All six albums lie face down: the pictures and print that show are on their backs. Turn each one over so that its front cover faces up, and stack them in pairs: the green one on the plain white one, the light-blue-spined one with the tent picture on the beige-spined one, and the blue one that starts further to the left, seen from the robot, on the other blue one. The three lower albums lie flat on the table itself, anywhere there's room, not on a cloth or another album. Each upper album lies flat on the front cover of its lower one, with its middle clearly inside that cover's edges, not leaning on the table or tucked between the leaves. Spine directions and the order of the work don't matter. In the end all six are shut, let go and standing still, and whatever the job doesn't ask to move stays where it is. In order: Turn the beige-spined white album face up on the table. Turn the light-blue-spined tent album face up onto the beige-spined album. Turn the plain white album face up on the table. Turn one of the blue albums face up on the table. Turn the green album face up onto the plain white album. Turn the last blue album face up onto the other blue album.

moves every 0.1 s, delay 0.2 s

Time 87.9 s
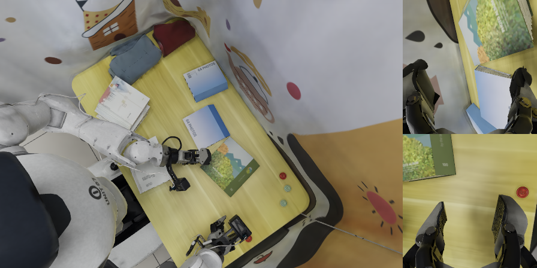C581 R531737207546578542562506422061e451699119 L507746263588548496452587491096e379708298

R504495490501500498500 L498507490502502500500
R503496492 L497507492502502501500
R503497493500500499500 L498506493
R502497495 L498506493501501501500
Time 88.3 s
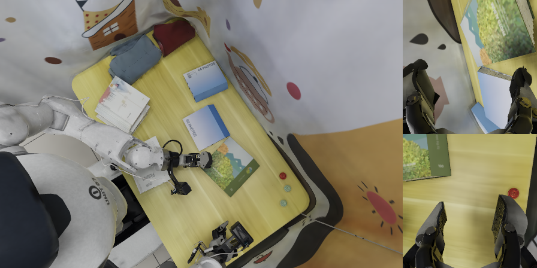C581 R533734203548577543563505422061e448697118 L508746261589546499454588497096e381709297

R502497495501500499500 L497506494
R502497495 L497507493501502502500
R502498494501500499500 L498507494
R501498497 L497506495
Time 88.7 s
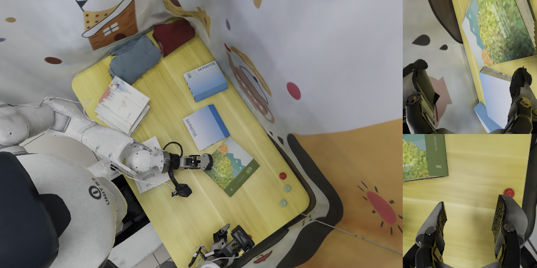C581 R534733201549576544563505422061e447696117 L508746260589546500454589499096e382709296

L496506496
L496506496
L496506496
L496506496
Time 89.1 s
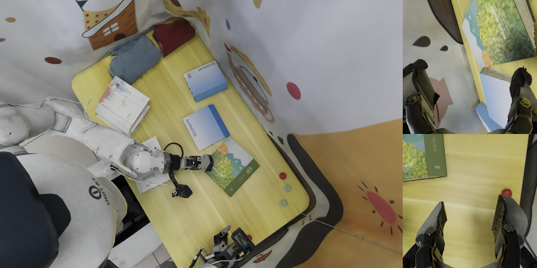C581 R534732201549575545563505423061e446696117 L509746259589546500454589500096e382709296

L497504498
L498503499
hold
hold
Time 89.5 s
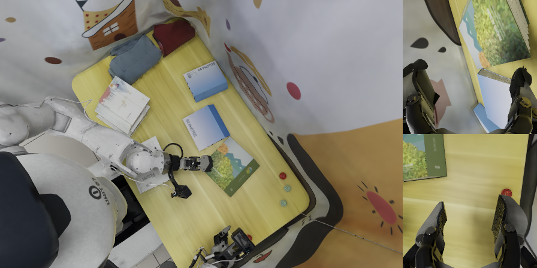C581 R534732201549575545563505423061e446696117 L508748259588547499453588500096e382709296

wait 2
L495507498501495500500
L489514496501490501500
L489519493499488503500
L493519495499488503500
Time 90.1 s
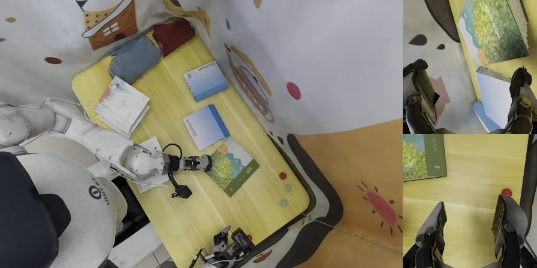C581 R534732201549575545563505423061e446696117 L506750259588548506452588497096e382710293

L501518498499493502500
L505518499
L508512502
L509505502
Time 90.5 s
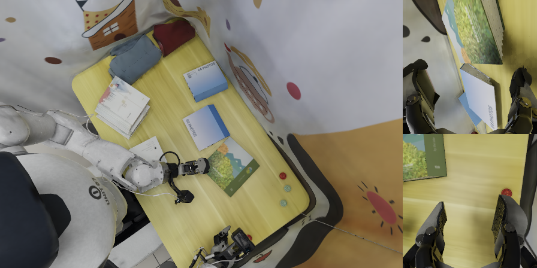C581 R534732201549575545563505423061e446696117 L505758257585550514450586491096e383712286

L512500503
L515499503
L518499503
L519499504
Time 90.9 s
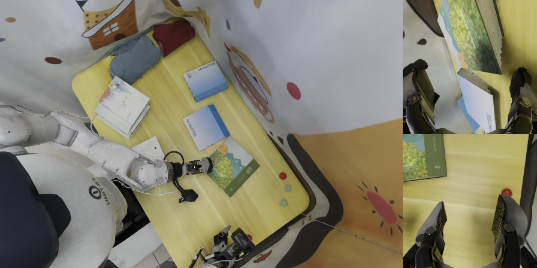C581 R534732201549575545563505423061e446696117 L509759258585550514450586491096e386712285

L511495503500500499494
L504490501501500498494
L499485499501500494486
L497481499501500491489e488501500
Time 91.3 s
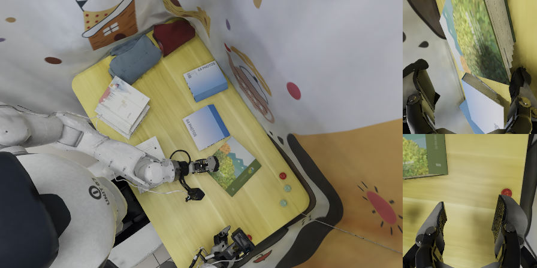C581 R534732201549575545563505423061e446696117 L514758259586550515451587492091e389712284

L493482499502500489474e486501501
L491483498501499487479
L500500500497498493474
L510515502493498499483
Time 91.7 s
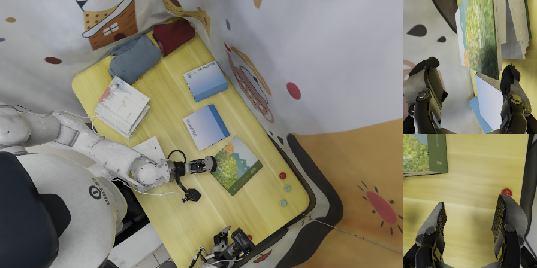C581 R534732201549575545563505423061e446696117 L512750259593534516467594494063e387713284

L515520504492497501470
L515520505493496501477
L508510502493497500462
L501499501494497499473
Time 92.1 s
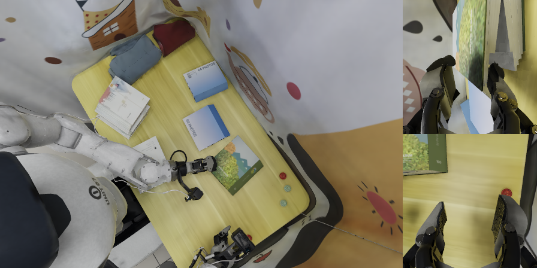C581 R534732201549575545563505423061e446696117 L517758260592536516467593482027e388713282

L499485499490496500487
L499477498485494502492
L500470499484494500493
L501468500485494498493
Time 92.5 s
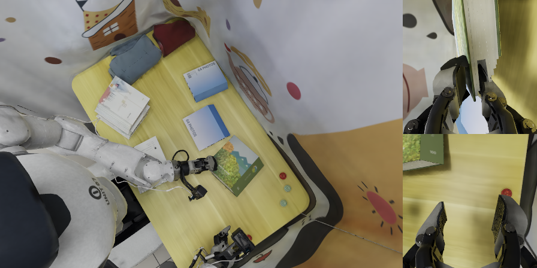C581 R534732201549575545563505423061e446696117 L517754260591539515467589467008e388713280

L499468504484494498494
L497468507483494498495
L495462513482495499496
L495456516482495499496
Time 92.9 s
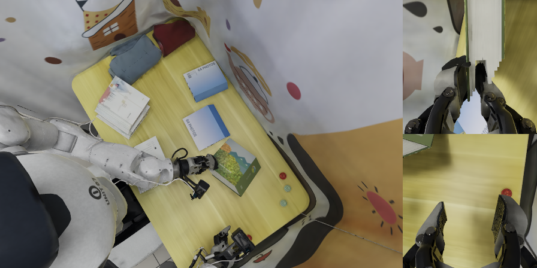C581 R534732201549575545563505423061e446696117 L516742261590541513472579445005e384714278

L498467516487496498496
L499483511492498498496
L499493508494499499496
L499494506495499499496
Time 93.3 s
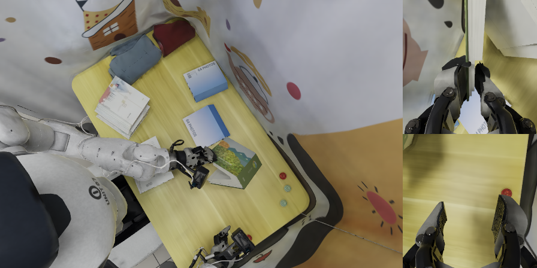C581 R534732201549575545563505423061e446696117 L515731266590543509475566429005e381714277

L499494506496499499496
L499494505496499499496
L500493506495499499496e497500494
L500494504496499499496
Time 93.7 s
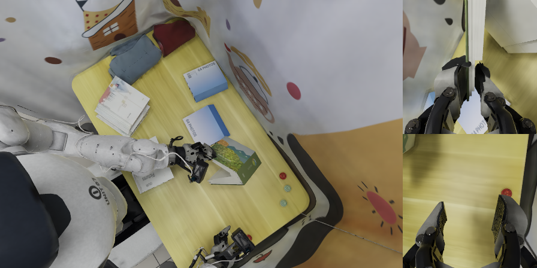C581 R534732201549575545563505423061e446696117 L514731268590544507476562425005e380714276

L500495502
L501496500
L501496500
L501496500
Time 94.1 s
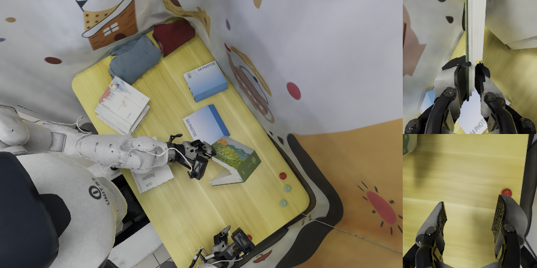C581 R534732201549575545563505423061e446696117 L514730269590544507477559423005e379714275

L501496500
L500498500
hold
hold
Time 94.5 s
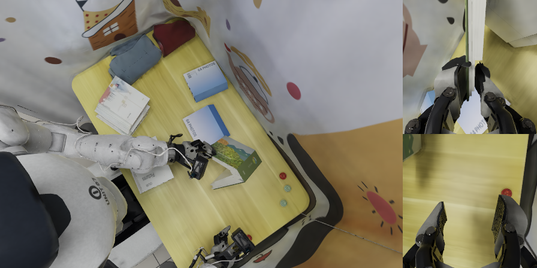C581 R534732201549575545563505423061e446696117 L514729269590543507477559423005e379714275

hold
hold
L498493511493500499496
L495487522485499498496
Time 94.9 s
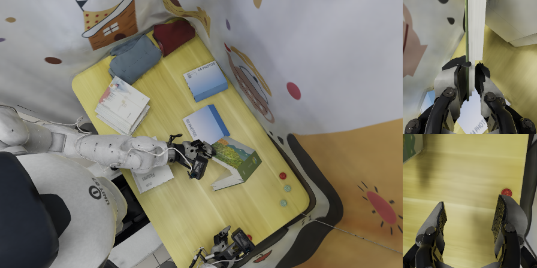C581 R534732201549575545563505423061e446696117 L514729269590543507477559423005e379714275

L492488528483497498496
L489493524482498500496
L483497519482499501496
L479498517483498501496
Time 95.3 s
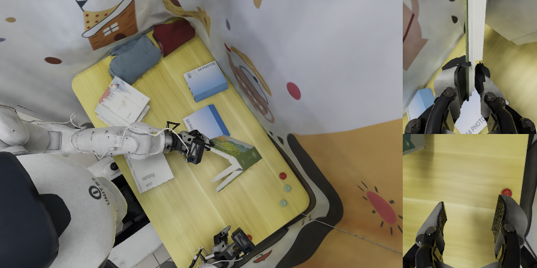C581 R534732201549575545563505423061e446696117 L511725277591542496479538410005e375713275

L471502510483499502496
L465503506482499502496
L476503504490499501496
L476505500492499501496
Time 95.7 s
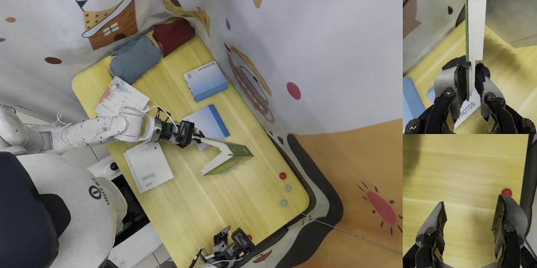C581 R534732201549575545563505423061e446696117 L500724280590540486480512403005e367712272

L470504494488500501496
L467506495489500502496
L467503494489500502496
L465500491488500502496
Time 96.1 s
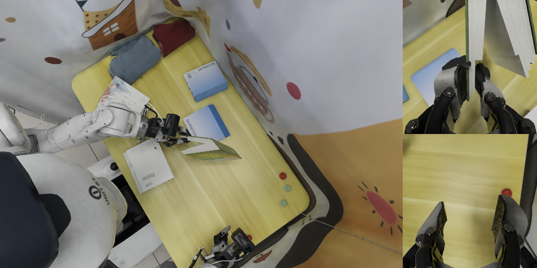C581 R534732201549575545563505423061e446696117 L489726280590539482481497402005e357709268

L465500491489500502496
L467495491490500502496
L467489490490500502496
L467487490490500502496
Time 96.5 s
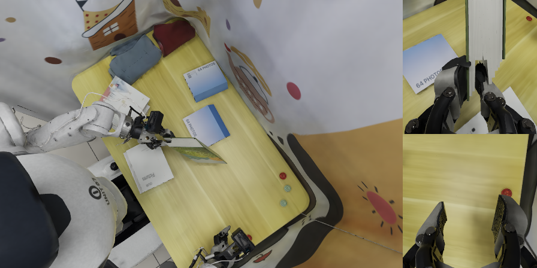C581 R534732201549575545563505423061e446696117 L476724276589537476482480404005e345703264

L466492489489500502496
L465497488488499502496
L466499489489499502496
L466504489487499503496
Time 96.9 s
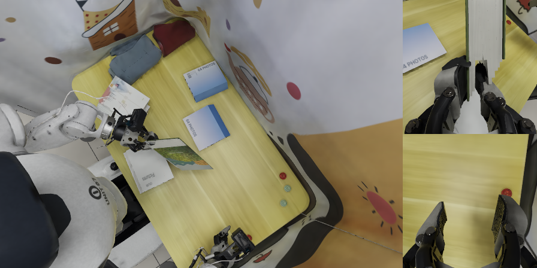C581 R534732201549575545563505423061e446696117 L463720272589534471484464408005e334693259

L465509489486499503496
L472511491489499503496
L474517492487498503496
L472520491484497503496
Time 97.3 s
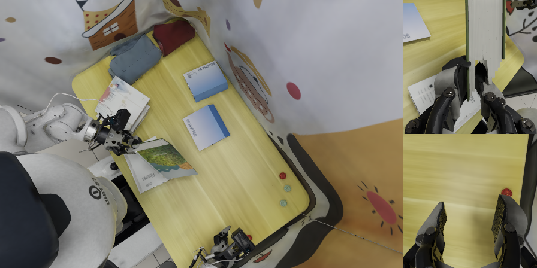C581 R534732201549575545563505423061e446696117 L450722268589531467487448416005e325682255

L479518494489498504496
L482518494488498503496e491489511
L480520494484497502496e491490516
L478527492482497505496
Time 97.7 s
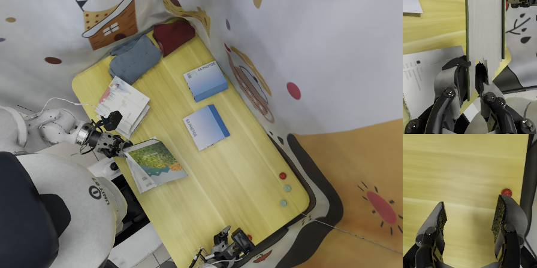C581 R534732201549575545563505423061e446696117 L442727266590526466492433427005e322677255

L483525494482496505496
L487523495483495505496
L489521495483495505496
L493517496483495505496e498501516
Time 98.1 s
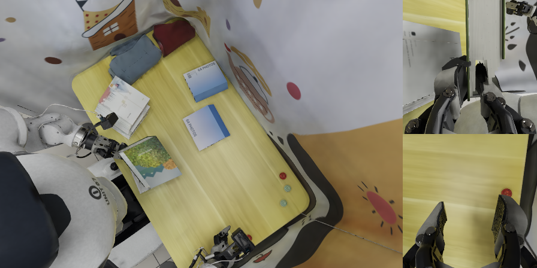C581 R534732201549575545563505423061e446696117 L435737264591523466501416446005e320675259

L495515497483495505496e498501517
L497511497483495505496
L498510496484494506496
L499509497491497503496
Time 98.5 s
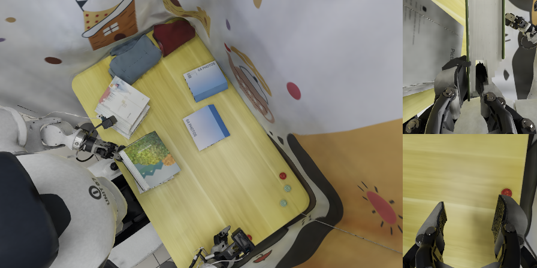C581 R534732201549575545563505423061e446696117 L434742264593521469512405470005e319676263

L499509497
L500507498
L500506498
L499503498500501500530
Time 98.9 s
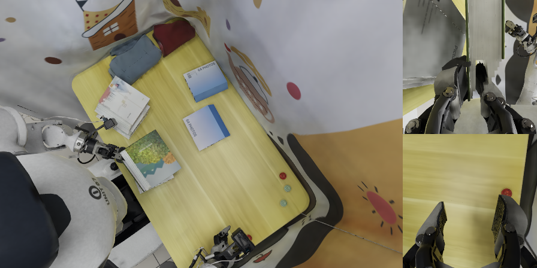C581 R534732201549575545563505423061e446696117 L433746264593522471516404478005e320677264

L499501498500501500530
L499500498500501500521
L499501498
L499501498
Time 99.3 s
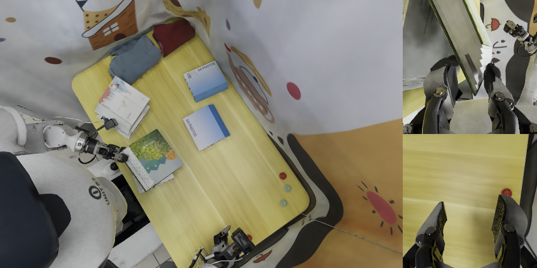C581 R534732201549575545563505423061e446696117 L434746264593522470515404478034e320678264

L499501498
L499501498
L488508498501500503500
L476515498502499505500
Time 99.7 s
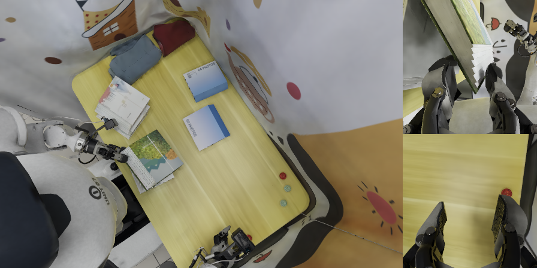C581 R534732201549575545563505423061e446696117 L433746263593522470515404478034e320677263

L480520502504497512500
L490522504505496517500
L497513505505496514500
L496510505504497511500
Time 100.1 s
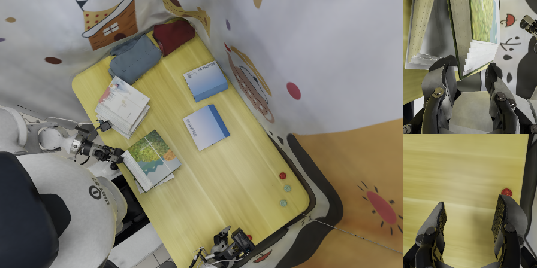C581 R534732201549575545563505423061e446696117 L426755263588538474531409473034e319674261

L496510505504498510500
L496511505504498511500
L492508506505497512500
L488506506505497513500
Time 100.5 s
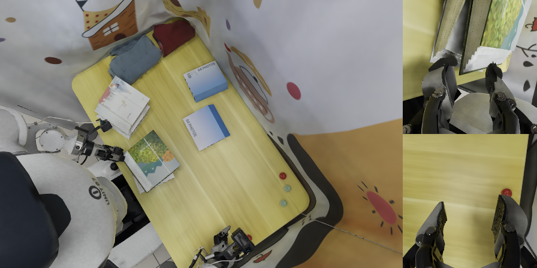C581 R534732201549575545563505423061e446696117 L424760266581555479547418469034e318671258

L483504507504498510500
L480502508503499507500
L478495506502499505500
L480486504501499503500
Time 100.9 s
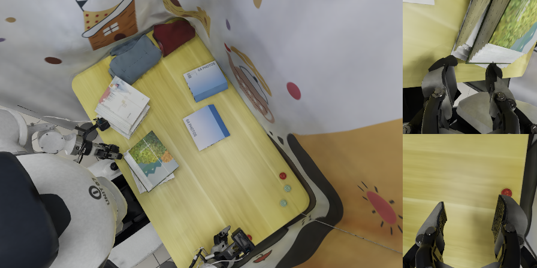C581 R534732201549575545563505423061e446696117 L418762268573567485560428466034e316666257

L483470501498500496514
L485458499495502489514
L485464499496502489514
L487472499497502491508
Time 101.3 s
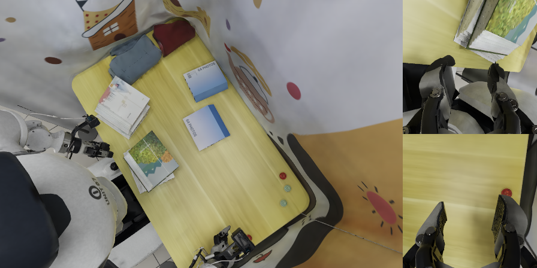C581 R534732201549575545563505423061e446696117 L412750269577561482554422468046e313655257

L489475498497502491510
L490475498497502491507e500484494
L492487500498500496500e501491491
L496499502
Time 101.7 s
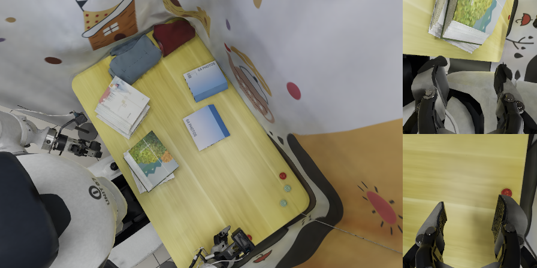C581 R534732201549575545563505423061e446696117 L408738267585547477540413470059e312646258

L498501501
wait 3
L506498508507503499507
L513495515514506497507
L522493524517506495511
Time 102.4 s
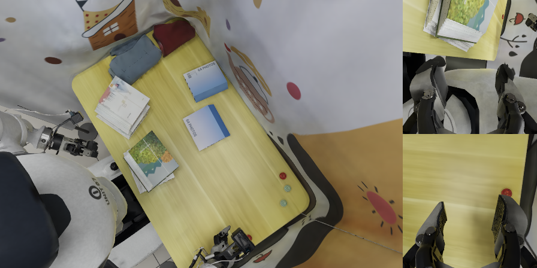C581 R534732201549575545563505423061e446696117 L407738268584548477540415467062e312646256

L525495528517506494508e505528491
L518496519511503496500e505523488
L519497520509502497508
L522499524511504497507
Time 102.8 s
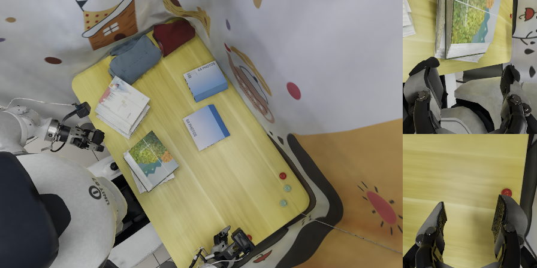C581 R534732201549575545563505423061e446696117 L415736277586548481532422446073e313653256

L523498525512505496500
L522500525511504497507
L524501528511504498507e507530515
L525500528511505497500
